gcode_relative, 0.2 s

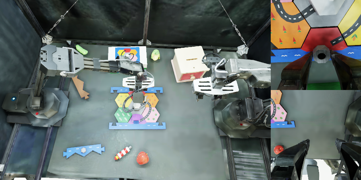R 3 -249 234, 0 0 -100, 5 -100 0, 50. L 123 18 22, -1 1 -100, -5 100 1, 32. Camera -271 19 890, 41 1 -91, 5 -100 1

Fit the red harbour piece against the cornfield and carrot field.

T1 G91 G1 X0.0 Y0.0 Z0.0 A0.0 B0.0 C0.0 S50.8
T2 G91 G1 X0.8 Y-0.1 Z0.5 A0.0 B0.0 C0.0 S0.0
